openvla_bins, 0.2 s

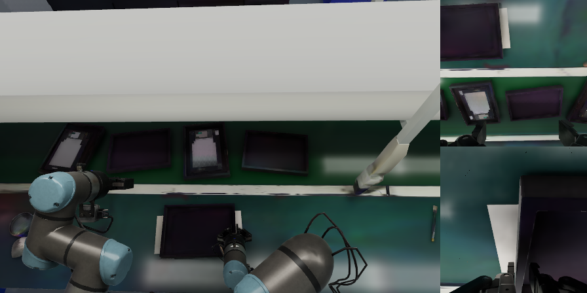R 56 331 1190, 3 -22 97, -100 4 4, 22. L -316 106 878, 5 5 100, -100 0 5, 88. Camera 1223, -5 -53 -84

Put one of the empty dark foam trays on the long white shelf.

128 126 126 128 128 128 0 128 128 128 128 128 128 255
